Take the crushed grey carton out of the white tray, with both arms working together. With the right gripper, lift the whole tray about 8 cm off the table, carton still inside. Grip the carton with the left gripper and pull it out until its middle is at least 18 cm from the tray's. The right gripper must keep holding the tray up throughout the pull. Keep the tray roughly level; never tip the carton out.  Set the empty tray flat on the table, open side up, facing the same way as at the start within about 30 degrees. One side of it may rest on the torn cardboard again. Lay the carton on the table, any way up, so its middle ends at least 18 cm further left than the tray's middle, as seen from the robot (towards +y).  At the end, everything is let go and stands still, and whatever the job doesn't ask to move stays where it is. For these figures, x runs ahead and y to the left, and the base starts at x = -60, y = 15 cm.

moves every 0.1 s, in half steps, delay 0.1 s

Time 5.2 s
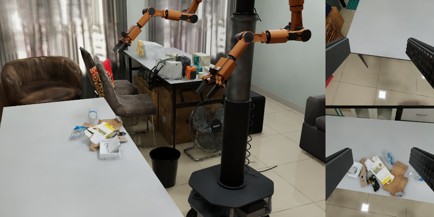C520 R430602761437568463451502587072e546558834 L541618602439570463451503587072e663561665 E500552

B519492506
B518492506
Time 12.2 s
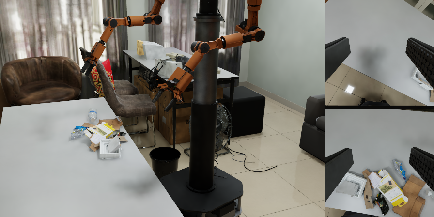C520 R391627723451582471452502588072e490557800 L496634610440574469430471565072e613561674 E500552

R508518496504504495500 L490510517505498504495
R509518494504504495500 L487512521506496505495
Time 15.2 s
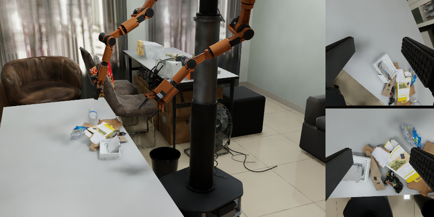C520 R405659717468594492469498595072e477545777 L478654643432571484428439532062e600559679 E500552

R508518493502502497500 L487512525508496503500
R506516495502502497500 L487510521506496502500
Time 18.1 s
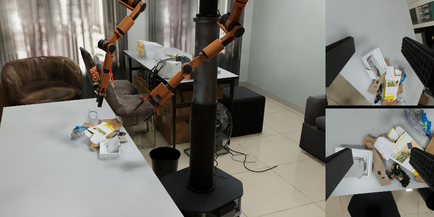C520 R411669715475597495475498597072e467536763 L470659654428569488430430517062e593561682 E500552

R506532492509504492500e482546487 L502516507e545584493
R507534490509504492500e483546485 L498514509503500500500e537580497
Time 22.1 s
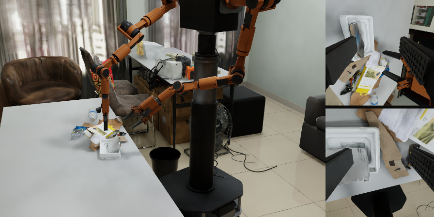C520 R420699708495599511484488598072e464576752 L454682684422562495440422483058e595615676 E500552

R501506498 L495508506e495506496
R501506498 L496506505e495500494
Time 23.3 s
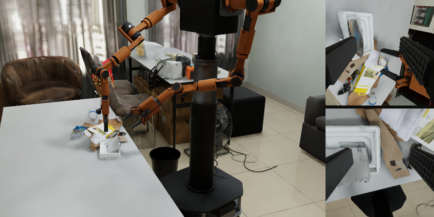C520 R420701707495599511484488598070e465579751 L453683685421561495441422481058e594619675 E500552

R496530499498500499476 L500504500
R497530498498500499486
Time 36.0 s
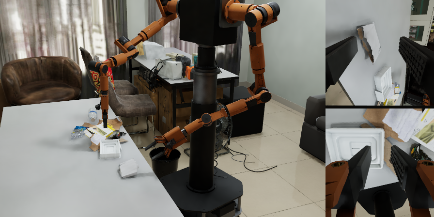C520 R421694705495599509484490598027e455601768 L483702634416552485448415492056e625633661 E500552

hold
hold
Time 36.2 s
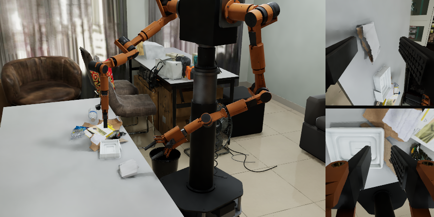C520 R421694705495599509484490598027e455601768 L483702634416552485449414493056e625633661 E500552

hold
hold
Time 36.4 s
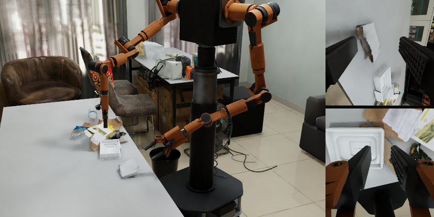C520 R421694705495599509484490598027e455601768 L483702634416552485449414493056e625633661 E500552

hold
hold
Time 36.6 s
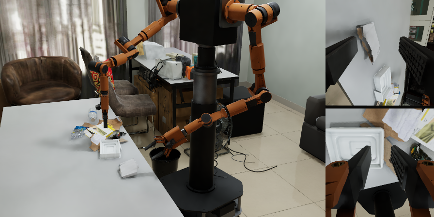C520 R421694705495599509484490598027e455601768 L483702634416552485449414493056e625633661 E500552

hold
hold
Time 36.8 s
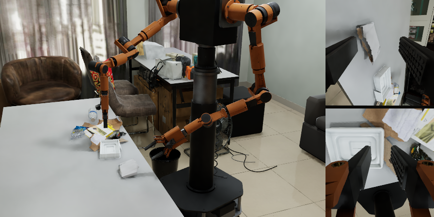C520 R421694705495599509484490598027e455601768 L483702634416552485449414493056e625633661 E500552

hold
hold
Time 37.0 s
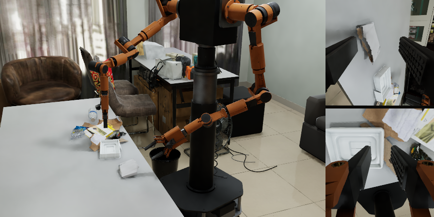C520 R421694705495599509484490598027e455601768 L483702633416552485449414493056e625633661 E500552

hold
hold
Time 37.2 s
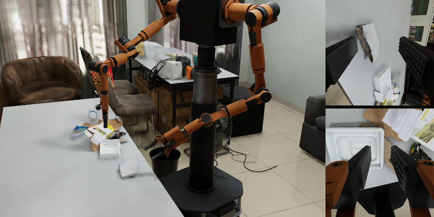C520 R421694705495599509484490598027e455601768 L483702633416552485449414493056e625633661 E500552

hold
hold
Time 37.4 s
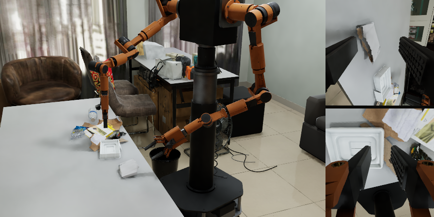C520 R421694705495599509484490598027e455601768 L483702633416552485449414493056e625633661 E500552

done
